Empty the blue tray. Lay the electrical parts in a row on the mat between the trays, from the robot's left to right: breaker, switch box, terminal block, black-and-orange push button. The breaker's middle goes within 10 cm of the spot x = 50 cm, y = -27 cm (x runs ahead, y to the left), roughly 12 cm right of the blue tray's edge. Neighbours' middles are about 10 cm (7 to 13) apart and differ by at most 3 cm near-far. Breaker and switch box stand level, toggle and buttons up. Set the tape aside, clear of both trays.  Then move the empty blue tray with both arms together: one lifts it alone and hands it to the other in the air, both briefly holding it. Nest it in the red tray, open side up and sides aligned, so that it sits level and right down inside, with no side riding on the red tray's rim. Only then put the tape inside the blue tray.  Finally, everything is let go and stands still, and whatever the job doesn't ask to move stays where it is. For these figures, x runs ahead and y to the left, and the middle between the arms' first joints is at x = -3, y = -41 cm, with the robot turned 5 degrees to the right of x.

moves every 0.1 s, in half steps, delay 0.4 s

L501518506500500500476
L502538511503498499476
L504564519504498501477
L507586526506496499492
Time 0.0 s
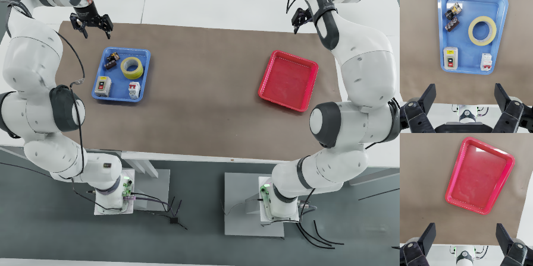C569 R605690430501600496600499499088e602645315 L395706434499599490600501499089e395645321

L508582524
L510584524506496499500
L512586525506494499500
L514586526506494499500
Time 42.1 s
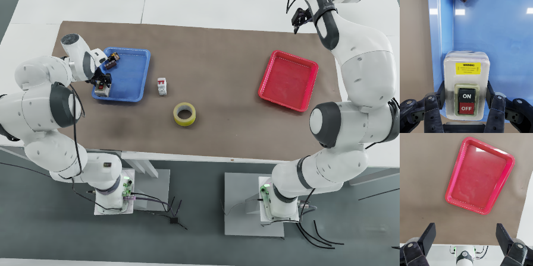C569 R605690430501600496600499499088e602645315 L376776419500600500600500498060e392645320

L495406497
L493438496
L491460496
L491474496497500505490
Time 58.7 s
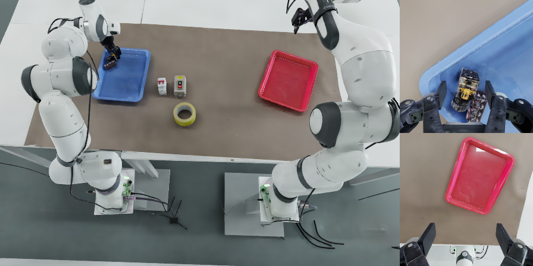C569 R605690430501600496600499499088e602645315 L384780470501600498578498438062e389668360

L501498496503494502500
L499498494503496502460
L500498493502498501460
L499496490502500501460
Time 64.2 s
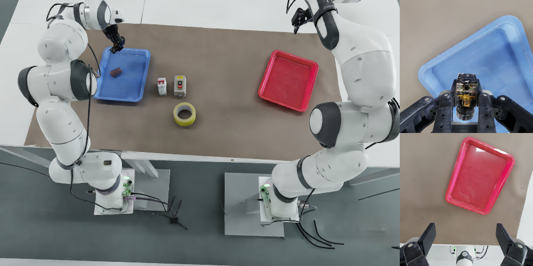C569 R605690430501600496600499499088e602645315 L402758466502600498583497444028e394660351

L565502471504484505490
L575502471504482505490
L563502475504484505490
L566500474506484506490
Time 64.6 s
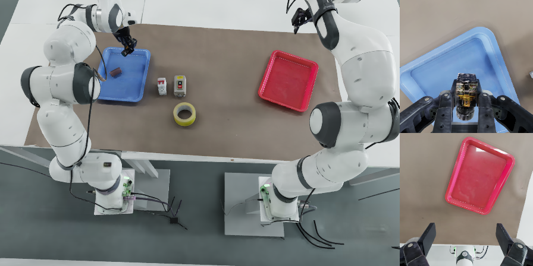C569 R605690430501600496600499499088e602645315 L413757463502600498586497449028e397658349

L568500474506484506490
L577500472506482506490
L559502477506486506490
L562502476506486506490
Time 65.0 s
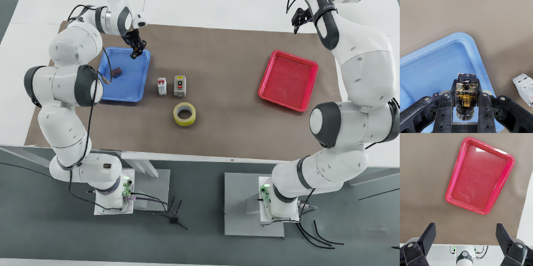C569 R605690430501600496600499499088e602645315 L426758459502600497589497455028e401657348

L562502476506484506490
L571502473506482506490
L558502479507486507490
L561502478507486507490
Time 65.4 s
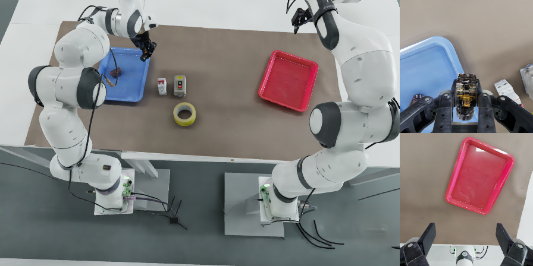C569 R605690430501600496600499499088e602645315 L437758456503600497591496459028e403657347

L563502477506484509490
L572502476506482509490
L556502482506486509490
L560502482507486507490
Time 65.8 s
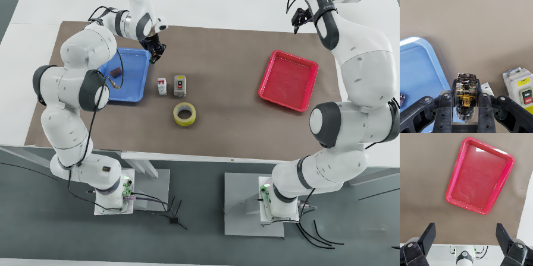C569 R605690430501600496600499499088e602645315 L448758453503600497593496464028e406657346

L563502485506484506490
L574502487506482506490
L560502492507486507490
L567504494507486507490
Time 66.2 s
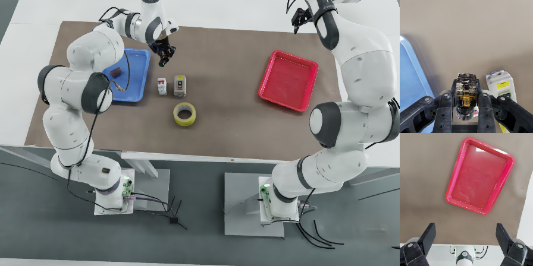C569 R605690430501600496600499499088e602645315 L459757448503600497595497470028e409657345

L573506496506486506490
L583510495506484506490
L567512501504486508490
L569512501504486508490
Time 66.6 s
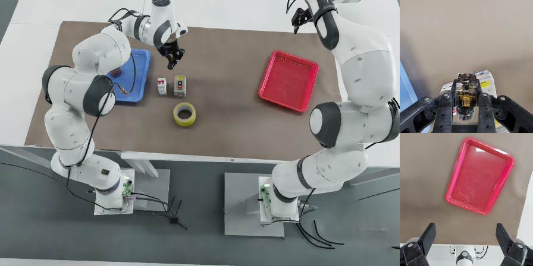C569 R605690430501600496600499499088e602645315 L471756443503600498597497476028e413657344

L573512499504484508490
L584510496503482507490
L569510498503486507490
L573510499504486508490
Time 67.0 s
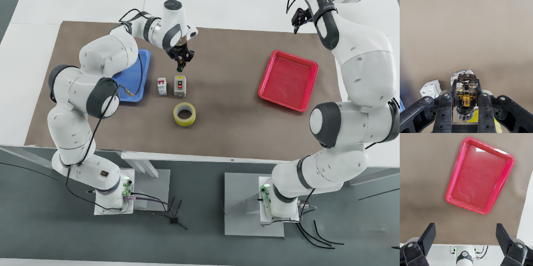C569 R605690430501600496600499499088e602645315 L481756441503600498598497481028e416658345

L575510500504484508490
L584510496504482508490
L570510499504486508490
L573512499504486508490
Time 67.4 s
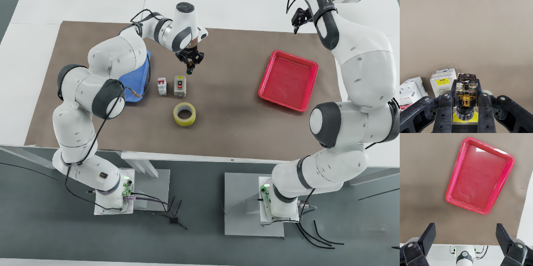C569 R605690430501600496600499499088e602645315 L493757438503600498599497486028e420660346

L578512499506484506490
L587510496506482506490
L572510500506486506490
L572526500506486506490
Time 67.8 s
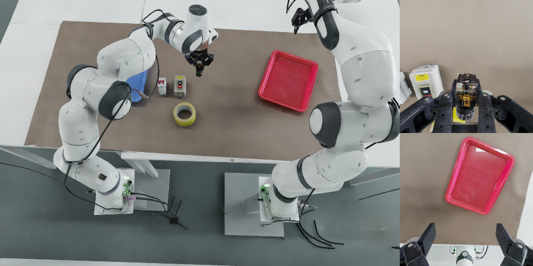C569 R605690430501600496600499499088e602645315 L504756434502600498600498492028e425664347

L572540500506484506490
L578552499506482506490
L560544504504486508490
L541562511506490506490
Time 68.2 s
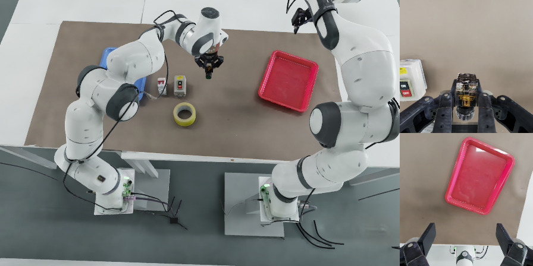C569 R605690430501600496600499499088e602645315 L515757431502600498600497498028e430668349

L522572517506494506490
L511578519507494507490
L510570521508494506490
L509562518509494504490
